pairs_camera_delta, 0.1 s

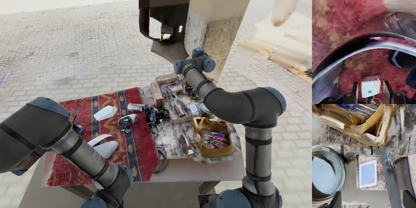R 280 -64 1109, 8 82 57, -96 21 -18, 88. L -619 241 1083, 12 35 93, -95 -24 21, 42. Camera 1000, 0 -65 -76

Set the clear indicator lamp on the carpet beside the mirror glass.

R: position x=+0 y=+0 z=+0 | L: position x=+0 y=-1 z=-1 grip=+1
